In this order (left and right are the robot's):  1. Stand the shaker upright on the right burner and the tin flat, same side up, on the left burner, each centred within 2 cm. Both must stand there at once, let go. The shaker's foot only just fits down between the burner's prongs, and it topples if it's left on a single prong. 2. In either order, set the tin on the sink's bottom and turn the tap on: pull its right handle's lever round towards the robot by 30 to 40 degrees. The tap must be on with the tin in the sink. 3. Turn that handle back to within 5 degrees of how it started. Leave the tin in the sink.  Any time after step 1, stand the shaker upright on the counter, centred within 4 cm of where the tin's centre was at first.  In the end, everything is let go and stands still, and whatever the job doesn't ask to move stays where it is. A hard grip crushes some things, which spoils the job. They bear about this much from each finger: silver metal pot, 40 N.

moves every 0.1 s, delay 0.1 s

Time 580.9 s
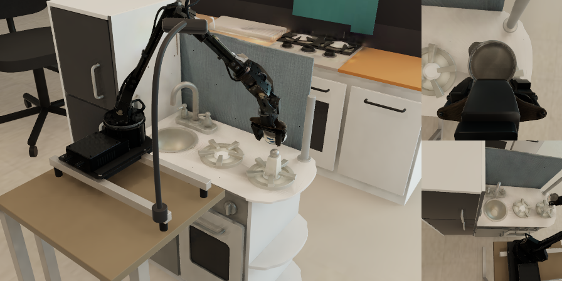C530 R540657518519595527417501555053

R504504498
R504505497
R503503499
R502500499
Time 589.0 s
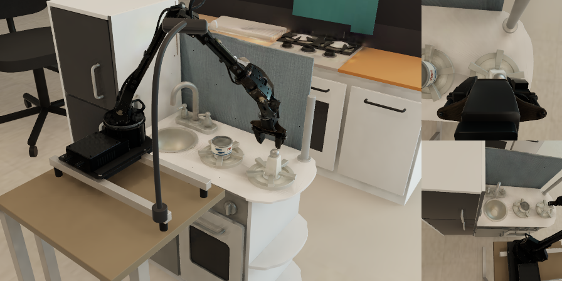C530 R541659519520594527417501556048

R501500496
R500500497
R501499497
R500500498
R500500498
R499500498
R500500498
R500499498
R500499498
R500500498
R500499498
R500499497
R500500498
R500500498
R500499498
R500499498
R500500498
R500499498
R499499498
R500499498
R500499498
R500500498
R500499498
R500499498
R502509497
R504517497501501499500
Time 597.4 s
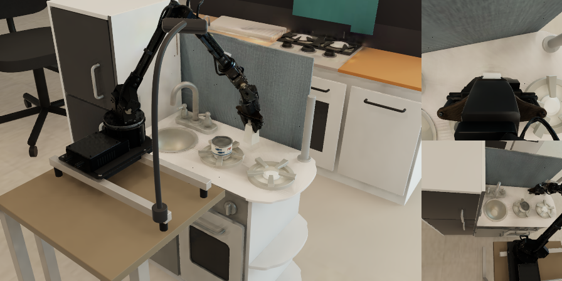C530 R532666552526594523434499575030

R500513500500502500490
R499512501
R500506501
R500504501
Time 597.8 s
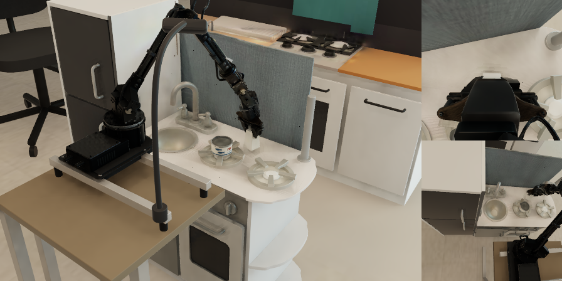C530 R532670552526594522435500576030

R501505501
R501507501
R500504500
R500503500
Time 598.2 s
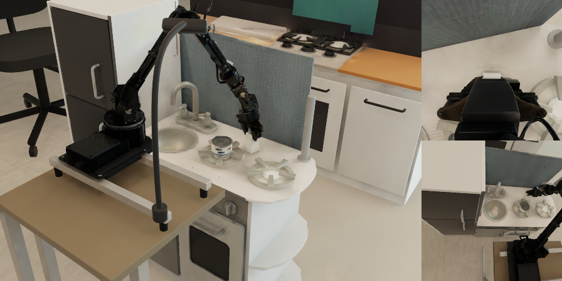C530 R532673552526594522436500577030

R501504501
R501503501
hold
hold
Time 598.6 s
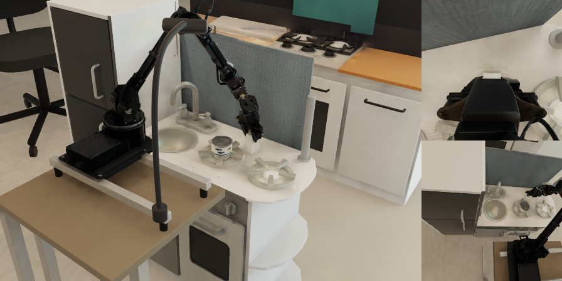C530 R532674552526594522436500577030

hold
R500501500500500499519
R499500500500501499519
R499500500500500500515
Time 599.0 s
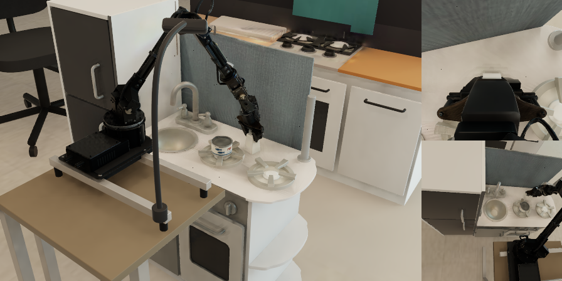C530 R532674553528593522436501577038

hold
hold
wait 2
R495486495498499503509
R490472491495498505509
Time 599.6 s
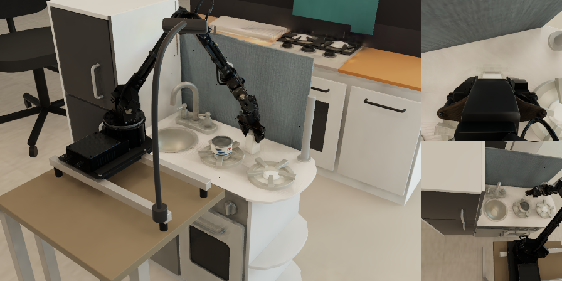C530 R531674552525594521436500577051

R485463487493497506505
R482458486493496506500
R475475484494496505500
R472491484495496503500
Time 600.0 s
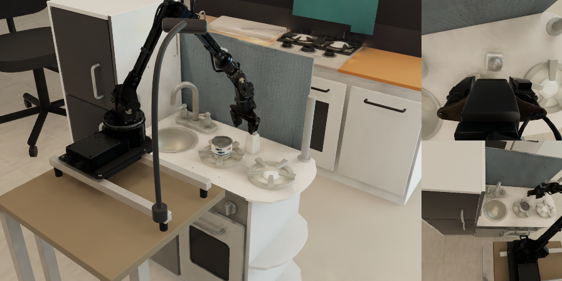C530 R524663548515598514432500574055

R473499486495497504500
R474501487496497504500
R475501487496496503500
R478501488496497502500
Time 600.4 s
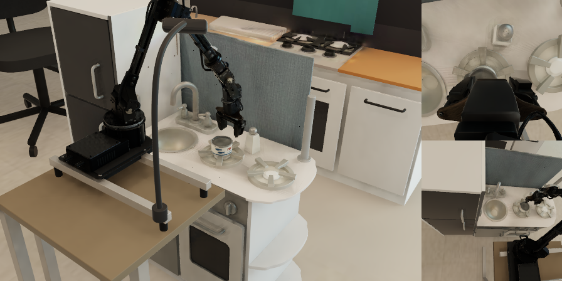C530 R513663541507599507430500571055

R488499493498498500500
R491498495499498500500
R489499494498498501500
R489500494498498501500
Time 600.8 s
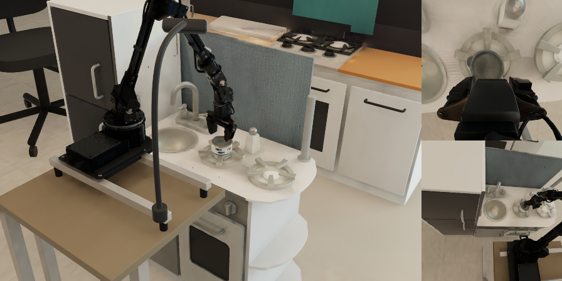C530 R506665538504600504428500569055

R492499495
R494498496499499500500
R495498497499498500500
R494499497
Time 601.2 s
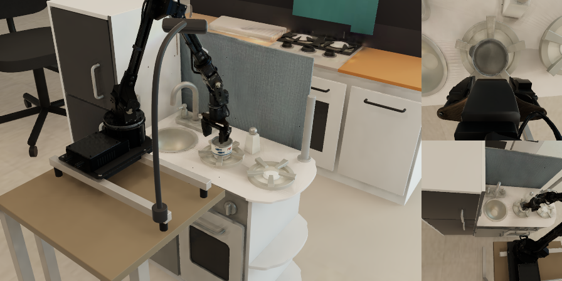C530 R503665536501600502427499568055

R495498497499499500500
R497498498
R496498497499498499500
R497498498
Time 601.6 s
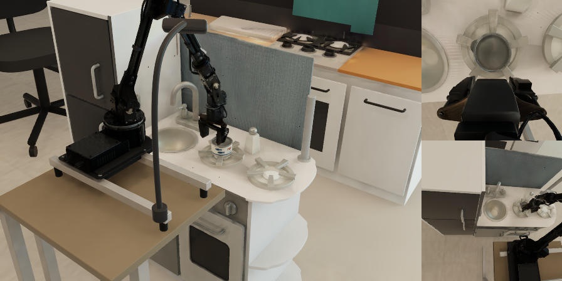C530 R501666535500600501426499568055

R500497500
R501497500
R501497499
R501497500
R501497500
R501497499
R501498500
R501498500
R501497499
R501497500
R501498499
R501498499
R501497500
R501497500
R501498499
R501498500
R501498500
R502497500
R501497500
R501498499
R501497500
R501497500
R501498499
R501498499
R502509501
R503519502
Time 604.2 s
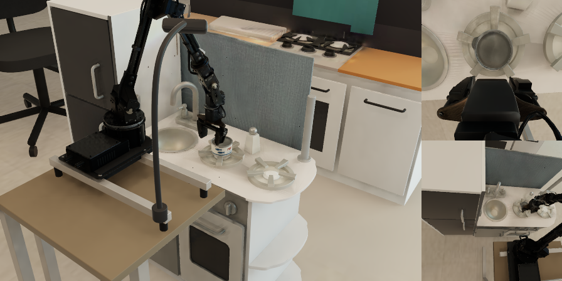C530 R501666535501600501426500567055

R501516501
R500515501
R504514504
R502514503
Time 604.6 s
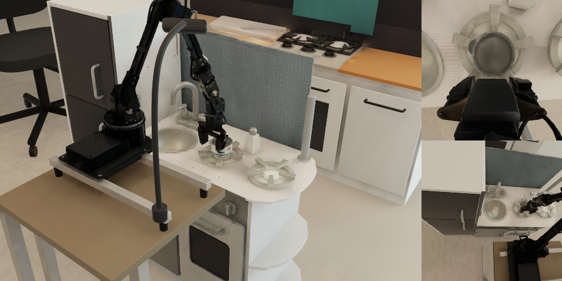C530 R501672535502600501426501567055

R501508501
R503503503499500501500
R504502505
R505501506
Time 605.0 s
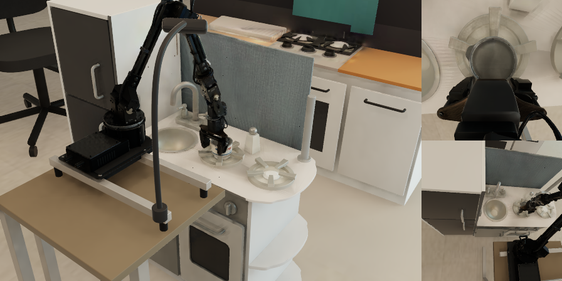C530 R502675537502600501425501567055

R504501505
R503501504
R504500504
R504500505
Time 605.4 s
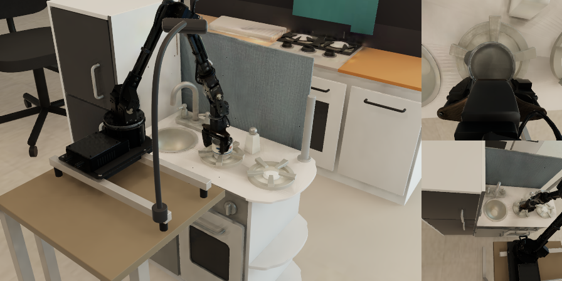C530 R504675538502600501426501567055

R503500505
R501500502499500501493
R501500501499500501493
R500500500500500500494
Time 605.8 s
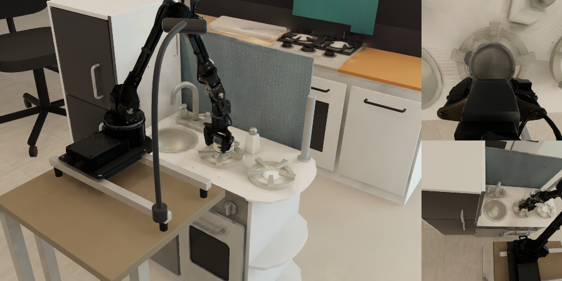C530 R505675540501600501426500567055

R500501500500500500494
R499501500499499500494
R500500500499499500488
hold
hold
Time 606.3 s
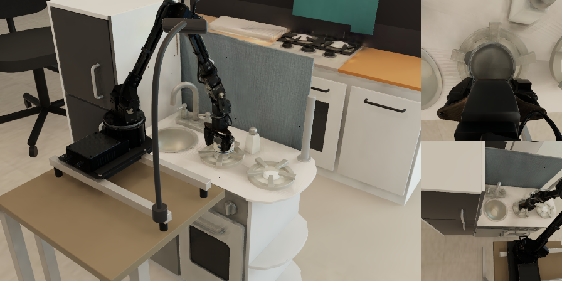C530 R505675540501600500426500567055

hold
hold
hold
hold
hold
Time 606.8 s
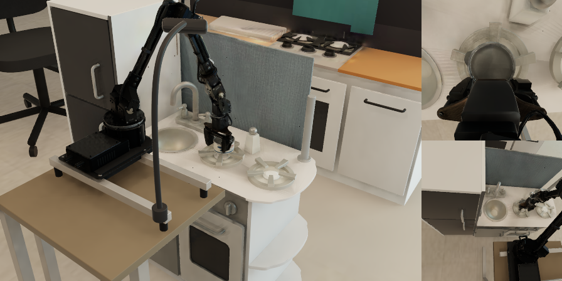C530 R505675540501600500426501567055

hold
R494488502
R489475504500499500490
R481479512501497498490
R474488518502497497490
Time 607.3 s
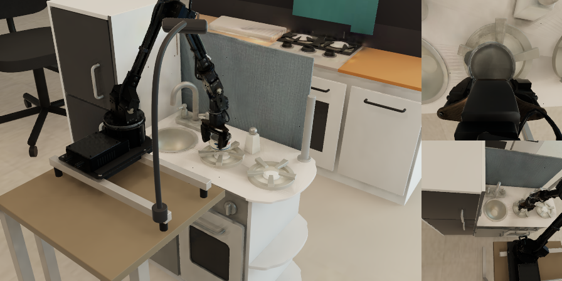C530 R501671541499600499426500567055

R470495519502497499490
R470495520502496499490
R469496520501497499490
R469497520501497499490
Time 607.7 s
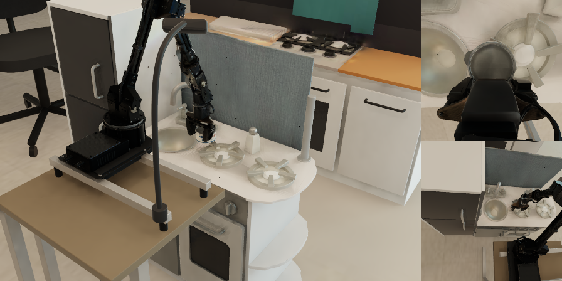C530 R490670547500600499424501565054

R468498519501496499490
R467498519502496499490
R468499519502496499490
R471507519502496499490
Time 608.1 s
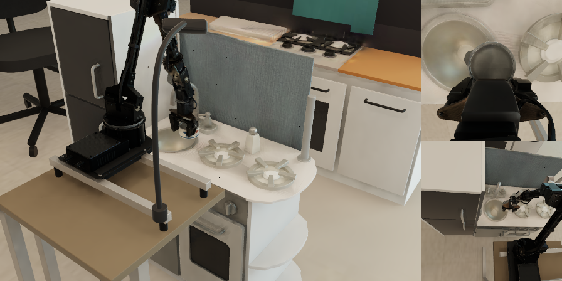C530 R477670555500600499422501563054

R473515518502496500490
R476517515500497500490
R484526509500498500490
R492530506501497500490
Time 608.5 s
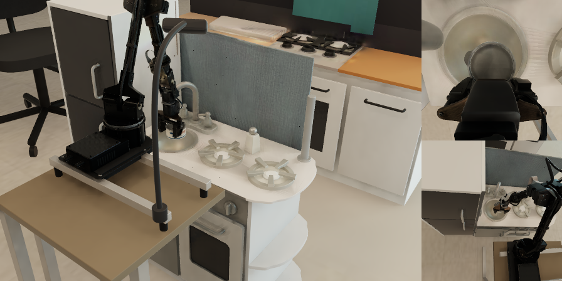C530 R468676561501600501420500560054

R496528500
R498523499499499501490
R499519500
R500516500500499500490
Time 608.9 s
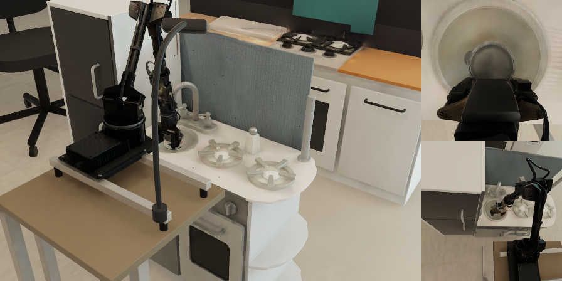C530 R466686561500600500418500558054

R500513500
R500507501
R501505500
R501506501
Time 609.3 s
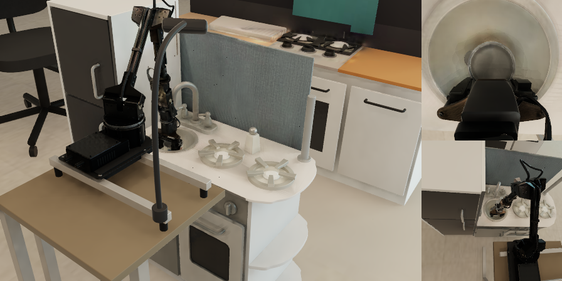C530 R466691561500600499418501557054

R501507501
R501506501
R501506502
R501506502
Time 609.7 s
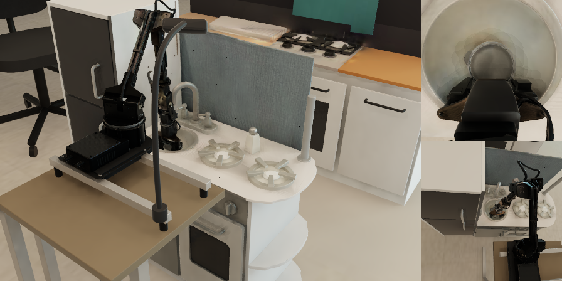C530 R466693561500600499418500557054

R501503501
R501502501
R501502501
R501502500
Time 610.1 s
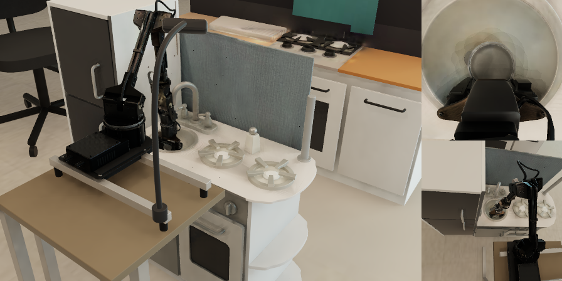C530 R466694561500600500418500557054

R501502501
R501502501
R501502501
R501502501
R501502501501500499514
R501502501
R501502501
hold
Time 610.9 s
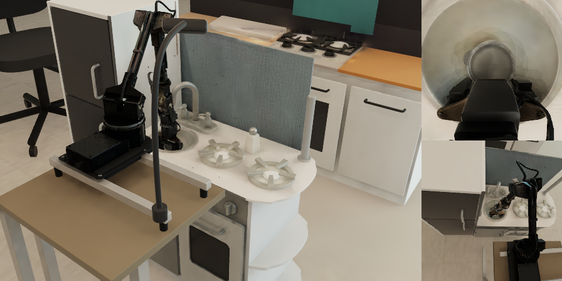C530 R466694562501600500418500557055

hold
hold
R499492496
R497483492500502500500
R499465492500505500500
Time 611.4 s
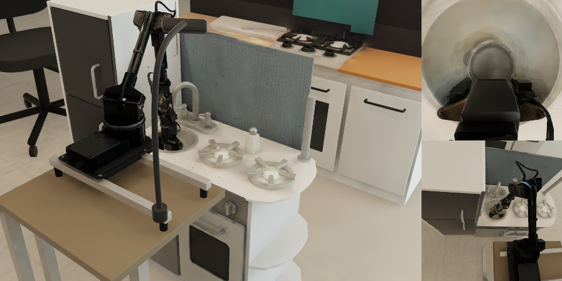C530 R466694561501600500418500557055

R502451493500508500500
R510448498501510500478
R516451503503511499478
R523464508504516498488
